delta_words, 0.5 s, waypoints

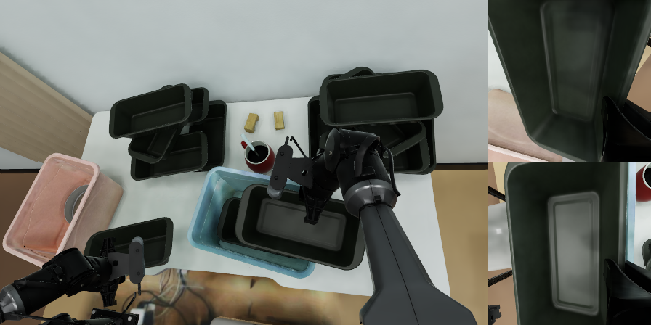R -34 612 168, -36 93 -2, 24 12 96, 7. L -486 683 30, -18 98 4, 16 7 -99, 7. Camera 880, -24 90 37, 97 26 0

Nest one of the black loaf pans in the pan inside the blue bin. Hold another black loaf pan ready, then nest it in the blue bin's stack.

R left 70 up 7 away 23 tipnear 3 ccw 2 tipleft 3 close 7 L right 7 up 33 near 5 tipaway 5 tipright 1 close 7
